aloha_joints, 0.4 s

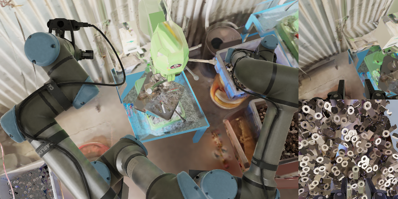R joints -103 -153 -76 -41 92 75, 690 -507 -193, 0 0 -100, -100 -4 0, 30. L joints -45 -53 -110 -85 72 39, 373 281 440, 49 2 -87, 3 -100 0, 33. Camera -92 5 1226, 37 4 -93, 6 -100 -1
[-0.784, -0.927, -1.913, -1.489, 1.250, 0.683, 0.38, -1.792, -2.678, -1.321, -0.708, 1.598, 1.310, 0.34]

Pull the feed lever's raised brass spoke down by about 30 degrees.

[-0.784, -0.927, -1.913, -1.489, 1.250, 0.683, 0.38, -1.788, -2.557, -1.411, -0.729, 1.606, 1.314, 0.34]
